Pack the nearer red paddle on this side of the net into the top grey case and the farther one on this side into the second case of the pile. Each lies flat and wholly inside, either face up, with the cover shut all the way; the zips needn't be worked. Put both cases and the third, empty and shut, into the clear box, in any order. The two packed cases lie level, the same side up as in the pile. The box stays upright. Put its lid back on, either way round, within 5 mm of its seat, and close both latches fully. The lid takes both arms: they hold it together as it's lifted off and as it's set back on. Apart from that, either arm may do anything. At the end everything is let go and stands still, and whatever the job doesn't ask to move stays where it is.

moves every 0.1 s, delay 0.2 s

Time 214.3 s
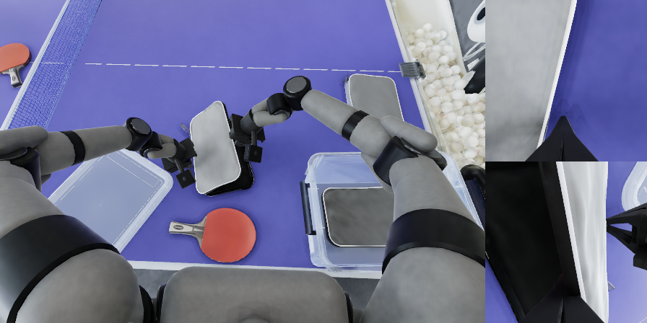C565 R489668340448585486415447493000e569597293 L458692334525597506412525461000e418580280

R475478492504499488500 L465497491
R466473493504499492500 L464498491
R467478493503500493500 L464499490
R472484491502499494500 L468500489498500503500
R470487490501499496500 L474500491499500503500
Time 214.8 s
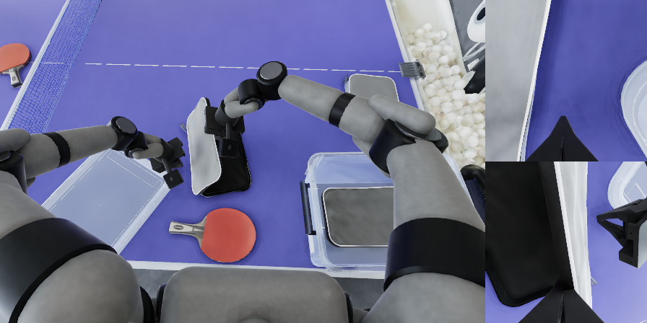C565 R478658339463593492408463491000e563588296 L450689333527596507412527462000e415578277

R467488490501500497500 L480501492
R467489489501500498500 L483502492
R466494489 L486502493
R466499489 L488503494
R466502489 L488503494
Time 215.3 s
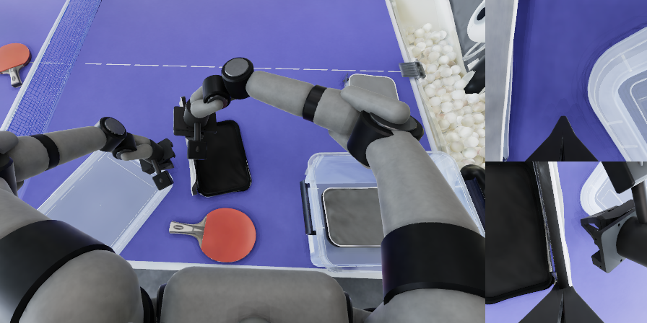C565 R462652334469595493406468489000e553585298 L444688331526596507412527461000e414576275

R494501491500499496514 L488503494
R524499496502499493513 L488503495
R538499503502500492511e524491498 L491502496
R538497503502500493513e524491497 L496501498
R536497499502499493513 L499500498
